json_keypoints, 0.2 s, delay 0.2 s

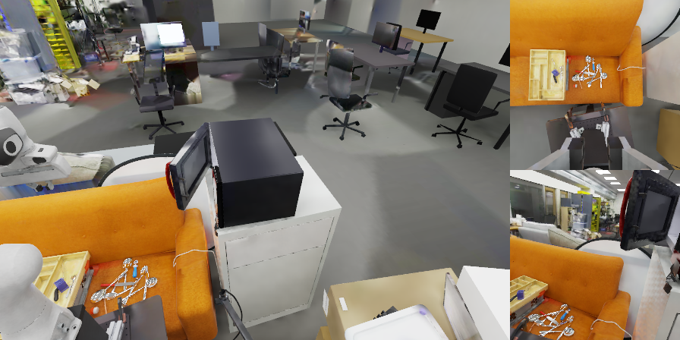R 336 -11 316, 0 -1 -100, -1 -100 1, 19. Camera -453 -541 891, 76 -19 -62, -24 -97 0
{"arm": {"points": [335.2, -8.9, 436.0, 335.9, 8.7, 315.7, 335.5, -29.9, 316.3]}}

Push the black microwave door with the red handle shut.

{"arm": {"points": [416.0, -107.4, 408.5, 411.6, -129.2, 290.1, 410.7, -148.5, 295.4]}}
